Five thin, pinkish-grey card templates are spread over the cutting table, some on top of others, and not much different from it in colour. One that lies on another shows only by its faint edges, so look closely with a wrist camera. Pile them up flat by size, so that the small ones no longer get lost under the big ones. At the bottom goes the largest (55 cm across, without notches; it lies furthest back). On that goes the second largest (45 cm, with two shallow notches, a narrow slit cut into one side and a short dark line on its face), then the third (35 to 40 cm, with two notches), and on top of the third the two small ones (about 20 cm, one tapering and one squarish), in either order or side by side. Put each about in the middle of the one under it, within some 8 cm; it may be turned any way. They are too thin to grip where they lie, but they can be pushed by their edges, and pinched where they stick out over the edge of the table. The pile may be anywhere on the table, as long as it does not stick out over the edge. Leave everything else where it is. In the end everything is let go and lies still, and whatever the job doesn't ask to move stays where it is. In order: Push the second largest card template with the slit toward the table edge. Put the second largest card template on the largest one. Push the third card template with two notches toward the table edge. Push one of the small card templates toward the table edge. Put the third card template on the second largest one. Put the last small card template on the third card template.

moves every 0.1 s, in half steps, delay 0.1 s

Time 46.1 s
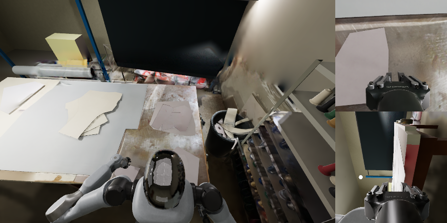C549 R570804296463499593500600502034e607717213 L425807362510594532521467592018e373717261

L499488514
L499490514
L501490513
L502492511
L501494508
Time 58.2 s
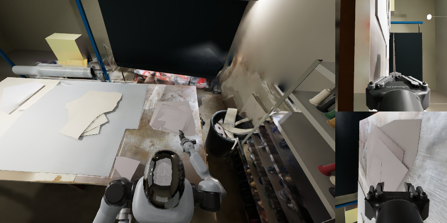C549 R543794440482553583512585448055e596762296 L429797324492499600500400499002e417717211

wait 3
R511498491 L508498513
R525496483 L516498529498502499499
R541490470500502500500 L529496548498506499499
R549484464 L538492560498506499499
R551482463500502500500 L539490563498506499499
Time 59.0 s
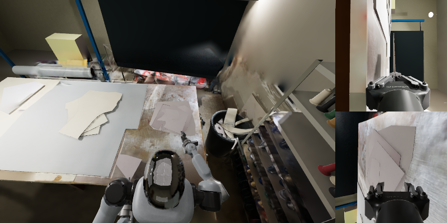C549 R550794435483554583511584447055e600761291 L433796332495501600500400501002e416720213

R554482463 L539490563498506499499
R553482461500502500500e525490449 L538492564500506500499
R555482458e523488445 L542490565500506500499
R534486473 L528492543
R537486473503502500500 L528492543500504497499
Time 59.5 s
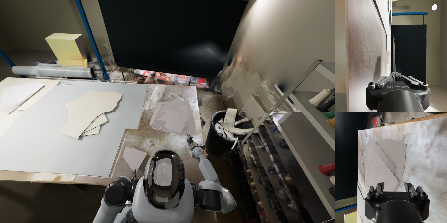C549 R562791426484554582510584447055e607758280 L441795345499502600500400502002e415726217

R545482466 L535498555497506498499e490528525
R556484459500502500500 L541490566500506500499
R539486474 L528492543
R534486473 L527496542498504499499
R543484464500502500500 L533500553496506499499
